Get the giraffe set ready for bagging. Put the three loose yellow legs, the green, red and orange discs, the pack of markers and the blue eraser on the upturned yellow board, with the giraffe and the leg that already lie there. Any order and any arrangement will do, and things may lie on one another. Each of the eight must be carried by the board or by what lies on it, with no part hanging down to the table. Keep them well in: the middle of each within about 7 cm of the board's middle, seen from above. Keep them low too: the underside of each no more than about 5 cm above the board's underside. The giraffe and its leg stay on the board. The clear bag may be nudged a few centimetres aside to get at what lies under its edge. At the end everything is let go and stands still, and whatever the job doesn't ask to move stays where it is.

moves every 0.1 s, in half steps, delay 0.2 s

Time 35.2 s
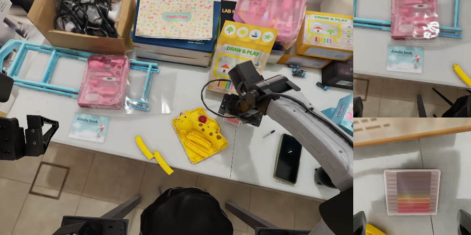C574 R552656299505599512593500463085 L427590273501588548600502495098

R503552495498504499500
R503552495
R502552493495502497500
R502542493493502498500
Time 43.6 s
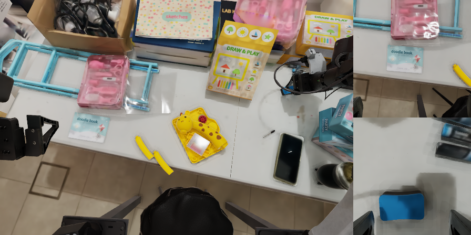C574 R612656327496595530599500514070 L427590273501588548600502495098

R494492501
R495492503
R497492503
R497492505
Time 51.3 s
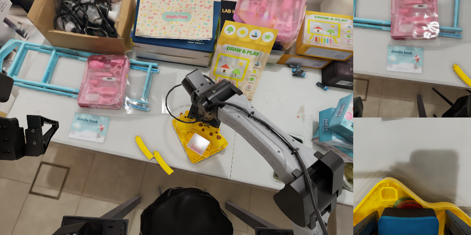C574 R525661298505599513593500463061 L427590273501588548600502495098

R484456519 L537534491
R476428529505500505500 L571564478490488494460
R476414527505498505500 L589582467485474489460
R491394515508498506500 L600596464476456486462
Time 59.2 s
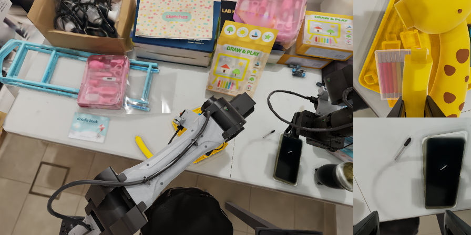C574 R586630274499600500593501463061 L522650275498600499557502582020

L500544498
L497534497497498505514
L498522499497498505511
L498512499499500502508
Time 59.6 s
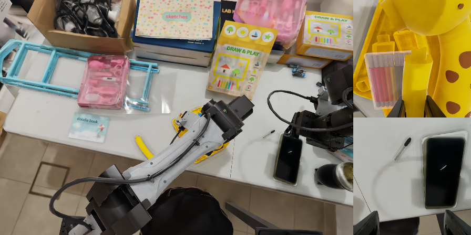C574 R586630274499600500593501463061 L523655275500600499557501582020

L498506500
L498506500
L498504500
L506490507
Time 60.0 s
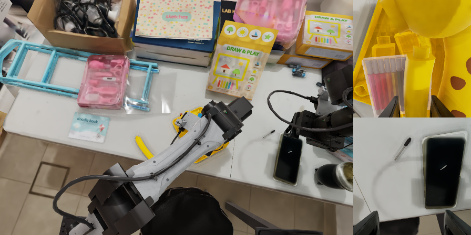C574 R586630274499600500593501463061 L523656275499600499556502583030

L516474514
L521444517
L521418517
L475430508505502495510
L434456500505506495510
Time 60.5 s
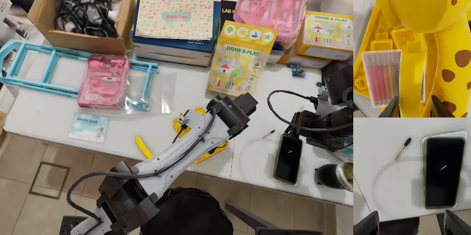C574 R586630274499600500593501463061 L525652276496600497556505582030

L381474487501514498505
L357460491507522494500
L346456494508530492500
L347462490506538492500
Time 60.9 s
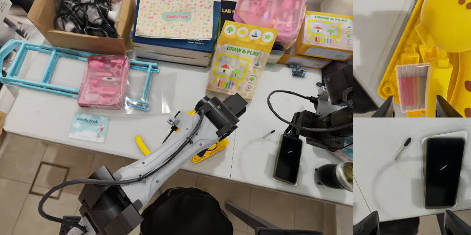C574 R586630274499600500593501463061 L513651273495600495559507581039

L351474489507540494500
L356482487505542495500
L378496490507536496500
L399508493507530496500
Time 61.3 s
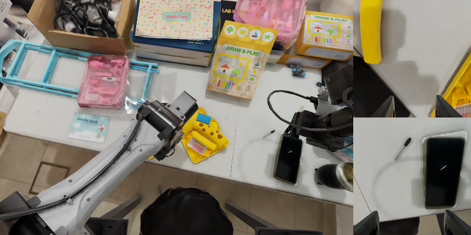C574 R586630274499600500593501463061 L488649270497600495569506572039

L439524497505522497500
L467532500505516497500
L487516505505510497500
L490498502504506499500
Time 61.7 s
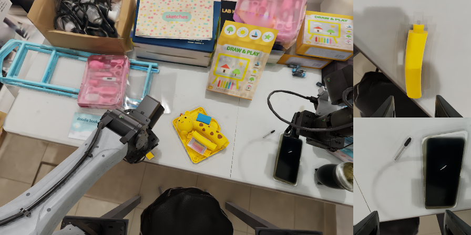C574 R586630274499600500593501463061 L473654268498600496577504564039

L494488508506504499500
L494488508
L494488508
L494488508
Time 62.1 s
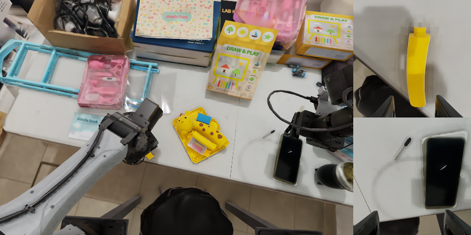C574 R586630274499600500593501463061 L472656267498600496579504562039

L496488507
L497490505
L497492505
L497496503
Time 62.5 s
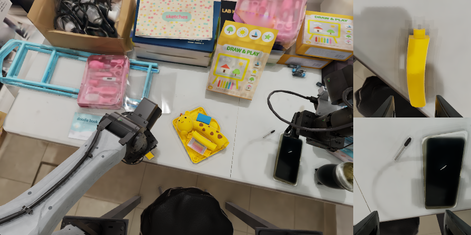C574 R586630274499600500593501463061 L472655268498600497579503561039

hold
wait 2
L499516502
L500532506
L499546502498498500500
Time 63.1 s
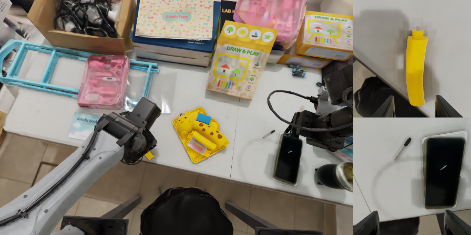C574 R586630274499600500593501463061 L472655268499600499579502561039

L498556499495498503500
L496560493491498504500
L496558491491498504500
L496540491493498504500
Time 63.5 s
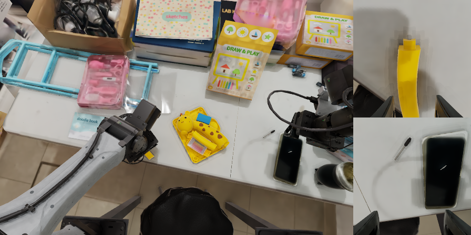C574 R586630274499600500593501463061 L473659270501600502579498561039

L496526491493498504500
L496520493493498504500
L497520495493498504500
L497520495493498504500
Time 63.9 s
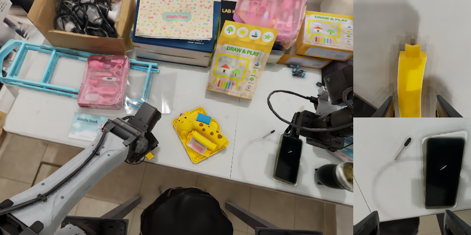C574 R586630274499600500593501463061 L472663270500600501579499561039

L497518495493498504500
L497514497
L500506500
hold
hold
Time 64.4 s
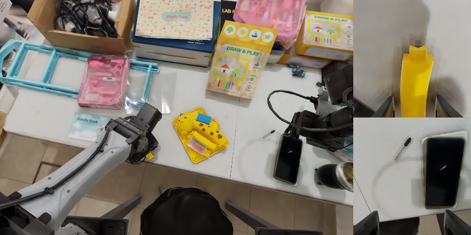C574 R586630274499600500593501463061 L472665269499600498579502561039

hold
L500500502500500500461
L500500500500500500461
L500500500500500500482
L500500500500500500482
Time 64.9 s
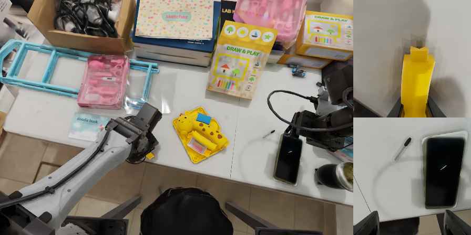C574 R586630274499600500593501463061 L472666269499600498579502562020

L500500500500500500482
L506486509
L511470520
L515440525
L515418527
L523392519505496497490
L531372515507492496490
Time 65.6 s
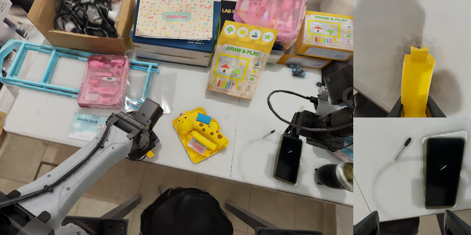C574 R586630274499600500593501463061 L473661270497600496579505561020

L585392511511482493490
L635420505515474492490
L669456490509466496490
L670488479502456500490
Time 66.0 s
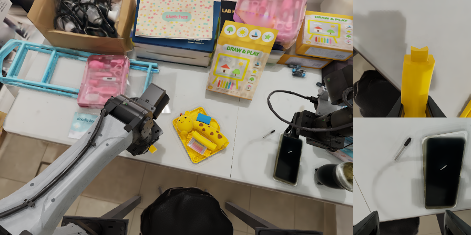C574 R586630274499600500593501463061 L479645273498600497576504565020

L660504480500454500490
L654504479501456498490
L610524486501466498490
L569546489501476498490
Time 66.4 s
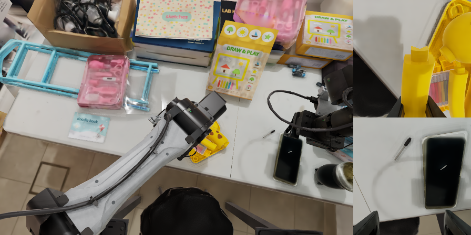C574 R586630274499600500593501463061 L508644270498600498565503576020

L532552494500484498490
L515548494500492498490
L501544489
L496542491
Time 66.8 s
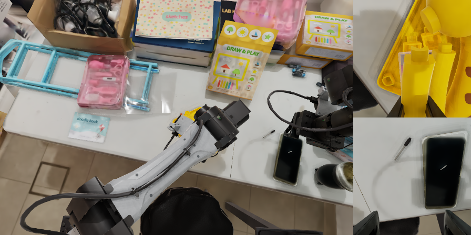C574 R586630274499600500593501463061 L519651270499600499555501583020

L498528492
L498516492
L502508491
L502506491
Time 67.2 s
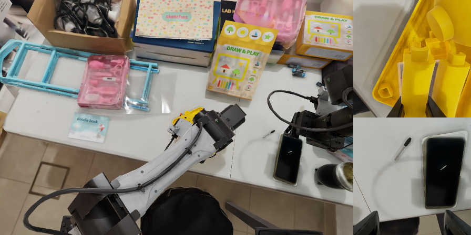C574 R586630274499600500593501463061 L518656270499600499554501584020

L502506491
L500506494
L500504494
L500504494
L501504496
L501502496
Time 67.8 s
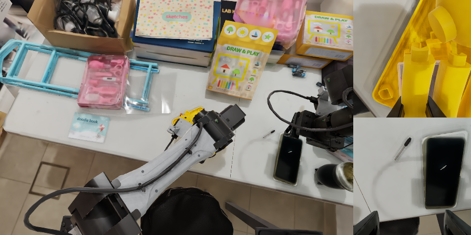C574 R586630274499600500593501463061 L518656270498600499554502584020

L503500497
L503498497
L503498497
L503498497
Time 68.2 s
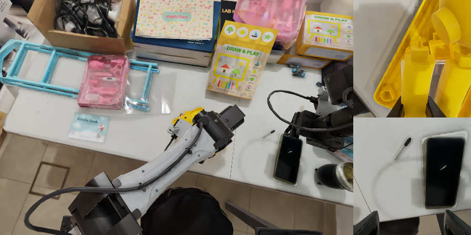C574 R586630274499600500593501463061 L518657269498600499554502584020

hold
hold
L502500500500500500514
L502498500500500500511
L502498500500500500508
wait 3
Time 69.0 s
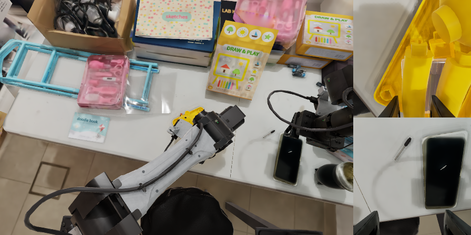C574 R586630274499600500593501463061 L518657269498600499554502584030

L511484510
L520468515
L521440517
L518420514
L497404511
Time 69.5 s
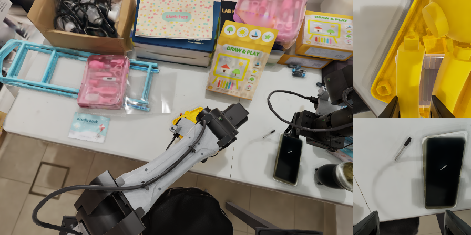C574 R586630274499600500593501463061 L520654270497600498554503584030

L478400512
L425422515503504497500
L386436521505508495500
L348444526505508495500
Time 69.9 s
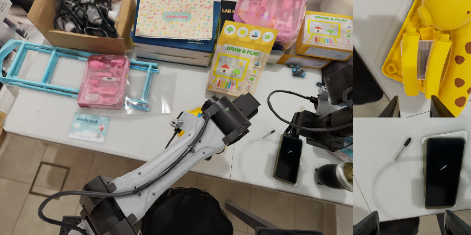C574 R586630274499600500593501463061 L519642270496600497555505583030

L340444526508512492500
L346454521507516494500
L355464514505518497500
L375472513505518497500
